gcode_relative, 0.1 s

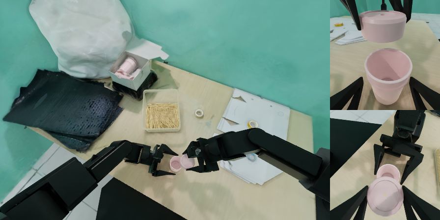R 319 -55 108, -12 69 -72, 99 17 0, 52. L 323 -12 29, -19 -95 -26, -98 19 0, 71. Base. Camera 218 27 645, 50 0 -87, 0 -100 0

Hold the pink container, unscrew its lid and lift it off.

T1 G91 G1 X-2.8 Y-14.0 Z2.3 A0.2 B0.0 C-2.0 S36.4
T2 G91 G1 X0.0 Y0.0 Z0.0 A0.0 B0.0 C0.0 S71.7
